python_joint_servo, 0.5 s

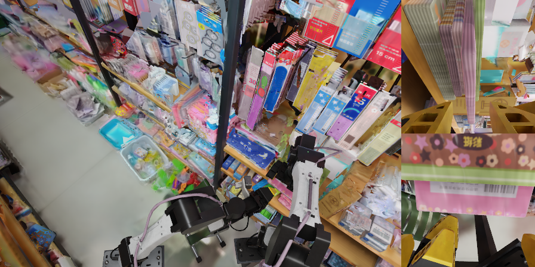R joints -26 69 53 -69 2 17, 178 -324 125, 8 -8 -99, -69 -72 0, 94. L joints -72 139 55 83 -5 -90, 177 -284 57, 38 -92 -2, 0 -2 100, 31. Camera -121 -16 956, 55 -2 -84, -8 -100 -3
right.servo_j([-0.459, 1.196, 0.932, -1.205, 0.040, 0.301])
right.gripper.move(0.094)
left.servo_j([-1.263, 2.420, 0.955, 1.441, -0.087, -1.577])
left.gripper.move(0.031)

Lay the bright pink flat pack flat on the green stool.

left.servo_j([-1.259, 2.495, 1.146, 1.335, -0.052, -1.577])
